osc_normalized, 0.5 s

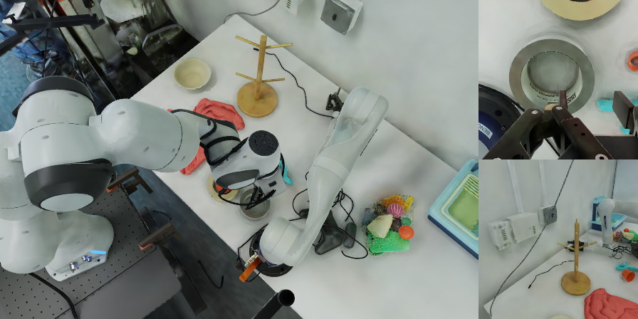R 531 -198 85, 2 -4 -100, 81 58 -1, 52. Camera 296 -400 1093, 22 30 -93, 81 -58 0

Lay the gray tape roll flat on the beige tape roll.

[-0.003, 0.005, 0.001, -0.005, 0.008, -0.008, -0.19]
